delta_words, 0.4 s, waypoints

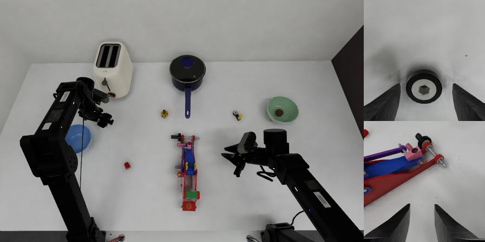R 152 718 227, -75 59 30, 52 24 82, 25. L -354 787 383, 0 100 2, 89 1 -45, 49. Camera 805, -1 90 44, 100 1 0

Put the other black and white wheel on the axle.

R right 0 open 1 L down 4 away 1 tipaway 0 close 3
